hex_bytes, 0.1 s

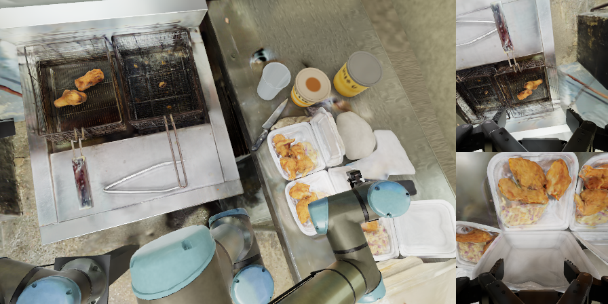R 532 772 83, 40 91 13, -30 -1 96, 88. L -381 557 184, -4 89 46, -100 -3 -4, 87. Camera 965, 16 96 25, 99 -16 0

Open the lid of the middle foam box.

8148037EE800800800074800800800800800800017
